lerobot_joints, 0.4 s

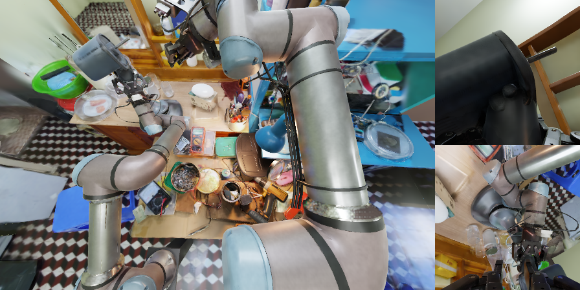R joints 98 -57 38 -99 -51 -26, 737 150 515, 27 68 -68, -75 60 29, 30. L joints 86 -27 56 -252 -66 213, 847 450 407, 70 37 61, 56 -81 -16, 62. Camera 305 -13 790, 41 3 -91, 3 -100 -2
{"right_j1.pos": 98.2, "right_j2.pos": -56.7, "right_j3.pos": 37.9, "right_j4.pos": -98.6, "right_j5.pos": -51.0, "right_j6.pos": -25.9, "right_grip.pos": 34, "left_j1.pos": 86.4, "left_j2.pos": -26.9, "left_j3.pos": 56.5, "left_j4.pos": -251.8, "left_j5.pos": -66.1, "left_j6.pos": 212.7, "left_grip.pos": 71}

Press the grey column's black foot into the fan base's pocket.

{"right_j1.pos": 98.2, "right_j2.pos": -56.7, "right_j3.pos": 37.9, "right_j4.pos": -98.6, "right_j5.pos": -51.0, "right_j6.pos": -25.9, "right_grip.pos": 34, "left_j1.pos": 86.4, "left_j2.pos": -26.0, "left_j3.pos": 56.4, "left_j4.pos": -252.2, "left_j5.pos": -66.1, "left_j6.pos": 212.7, "left_grip.pos": 25}
